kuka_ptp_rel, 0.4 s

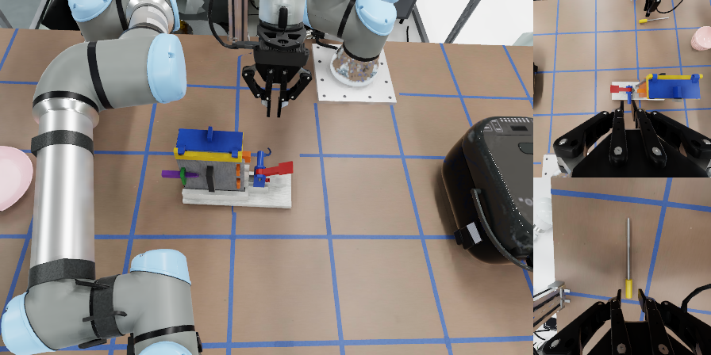R joints 102 -23 25 -94 -89 94, 847 -61 60, 0 3 -100, -99 -13 0, 36. L joints -117 -78 -119 -54 99 -24, 376 79 272, 35 -1 -94, -5 -100 -1, 18. Camera 826 17 823, -47 7 -88, 2 100 7

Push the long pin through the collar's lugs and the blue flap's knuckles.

R: PTP_REL {A1 0.08, A2 0.97, A3 1.69, A4 -2.68, A5 0.00, A6 0.08}
R: GRIP(36.1)
L: GRIP(18.5)
